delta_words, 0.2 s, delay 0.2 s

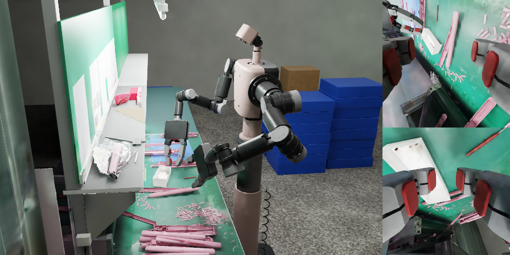R -103 947 1958, -8 84 -53, 91 -16 -39, 42. L 4 826 1606, -28 64 72, 23 77 -59, 106. Camera 1027, 0 34 94, 100 0 0

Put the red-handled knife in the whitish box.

R right 17 up 6 near 5 tipaway 8 cw 8 tipright 12 open 10 L right 0 close 1
